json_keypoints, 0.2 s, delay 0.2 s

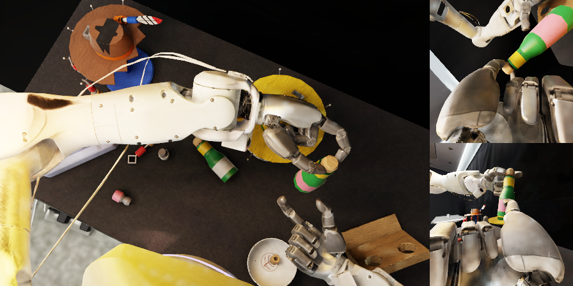R 357 -92 223, 44 61 67, 30 -79 53, 60, tips -50 -59 198, -48 -131 202, -22 -78 100, -2 -81 93, 16 -87 81. L 425 -89 325, -47 -83 -31, 88 -43 -18, 24, tips -42 80 189, -42 118 196, -20 79 100, 0 81 94, 18 85 83. Camera 246 37 955, 20 10 -98, 45 -90 0
{"right": {"points": [304.7, -164.3, 142.8, 345.0, -59.8, 201.4, 368.8, -123.4, 243.8], "thumb": [-49.8, -59.1, 198.0], "index": [-48.4, -131.0, 201.7], "middle": [-21.8, -78.1, 99.5], "ring": [-1.6, -80.8, 93.0], "little": [16.2, -87.5, 81.2]}, "left": {"points": [481.3, 10.7, 362.3, 444.8, -98.1, 320.9, 406.0, -79.2, 328.9], "thumb": [-41.9, 79.5, 189.4], "index": [-42.1, 118.1, 196.2], "middle": [-19.6, 78.7, 100.3], "ring": [-0.1, 80.6, 93.7], "little": [18.3, 85.1, 82.7]}}

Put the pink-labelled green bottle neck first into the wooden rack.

{"right": {"points": [272.3, -115.5, 152.4, 358.1, -47.6, 217.5, 374.3, -130.9, 227.1], "thumb": [-50.1, -58.2, 198.0], "index": [-48.9, -132.0, 201.7]}, "left": {"points": [481.5, 10.8, 362.2, 434.4, -92.9, 323.0, 416.7, -84.3, 326.6]}}
